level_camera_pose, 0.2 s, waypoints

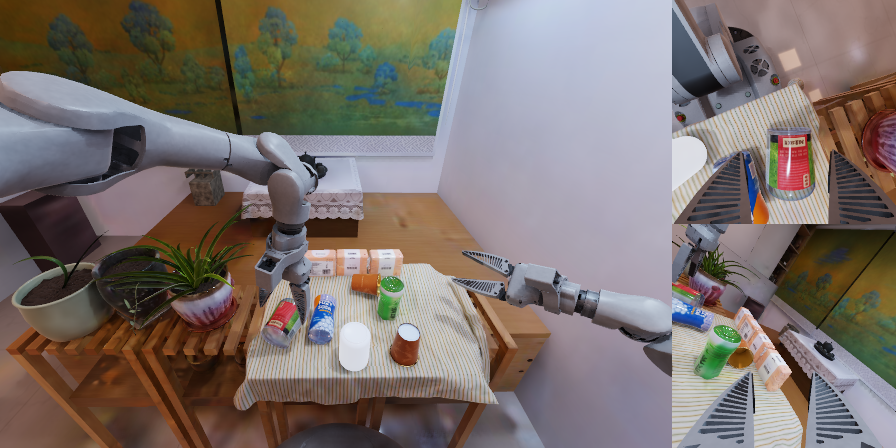R 351 474 576, -72 18 67, 47 -58 67, 74. L -124 527 468, -14 99 -2, -93 -12 35, 104. Base. Camera 646, 1 51 86, 100 -1 0
R588618394428518567547442567074 L469632367486599498407488535104 B500500500

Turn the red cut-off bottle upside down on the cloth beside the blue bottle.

R588618394428518567547443567075 L468634368486599499407487535106
